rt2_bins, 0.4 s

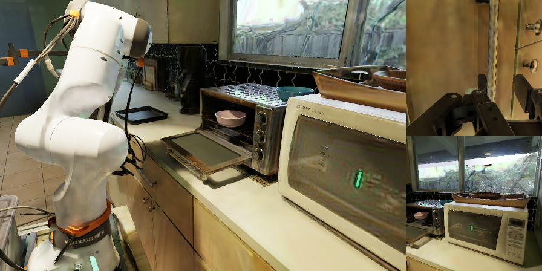R 210 475 149, 66 6 -75, -75 -8 -66, 35. Camera 20 -596 685, 42 84 -34, 90 -44 0

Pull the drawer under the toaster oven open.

0 128 129 123 127 123 132 155
